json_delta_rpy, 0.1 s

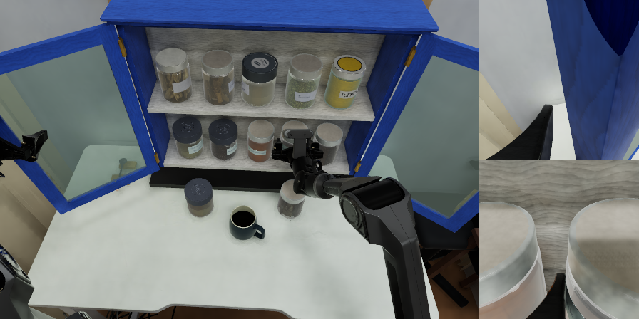R 571 -136 220, 93 6 -35, 6 -100 -1, 80. L 372 492 454, 92 -9 -39, -15 -98 -13, 99. Camera -90 4 965, 62 2 -79, 4 -100 0

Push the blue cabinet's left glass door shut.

{"right": {"position": {"x": -0.5, "y": -0.1, "z": 0.0}, "grip": 0.54}}
